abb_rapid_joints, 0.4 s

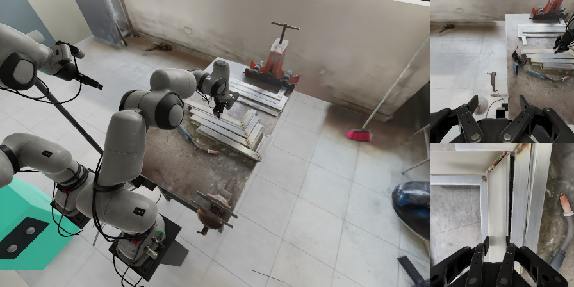R joints 13 47 -15 -79 14 124 85, 730 -182 96, -1 0 -100, -100 2 1, 39. L joints 8 -64 5 -162 -2 127 11, 351 266 411, 50 -1 -86, 0 -100 0, 89. Camera 1 -559 971, 49 28 -83, 49 -87 0
T_ROB_R: MoveAbsJ [13.1,46.9,-14.7,-79.4,13.5,124.3,85.1], vmax, fine, tool0;
T_ROB_R: g_MoveTo 39.4;
T_ROB_L: MoveAbsJ [8.3,-64.2,4.6,-162.1,-1.9,127.3,11.5], vmax, fine, tool0;
T_ROB_L: g_MoveTo 89.2;

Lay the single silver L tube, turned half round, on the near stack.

T_ROB_R: MoveAbsJ [13.6,48.4,-15.3,-77.9,14.2,124.1,85.5], vmax, fine, tool0;
T_ROB_R: g_MoveTo 29.6;
